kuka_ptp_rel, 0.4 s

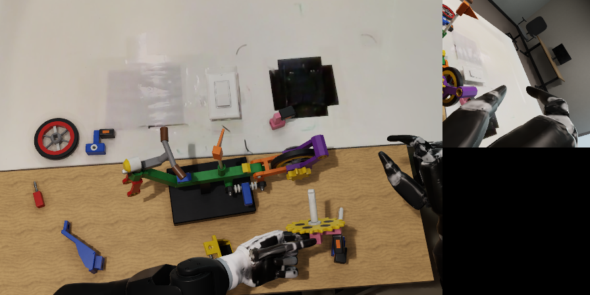R joints -11 -43 -7 -33 -16 12 -2, 409 -272 323, 72 67 -15, 50 -36 79, 22, tips 15 89 169, 14 129 188, 6 91 124, -8 97 116, -31 110 118. L joints -45 12 -55 -26 -114 17 58, 301 -160 210, 1 -91 42, 37 -39 -84, 19, tips -12 99 162, -12 143 169, -3 110 116, 11 112 111, 35 114 109. Camera 139 15 1118, 35 -4 -94, -12 -99 0

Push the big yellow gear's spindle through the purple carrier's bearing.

R: PTP_REL {A1 -0.27, A2 1.88, A3 -2.01, A4 0.09, A5 -1.04, A6 -0.94, A7 2.80}
R: GRIP(29.0)
L: PTP_REL {A1 -4.66, A2 -3.12, A3 -1.60, A4 9.66, A5 -12.80, A6 -5.49, A7 0.33}
L: GRIP(0.0)
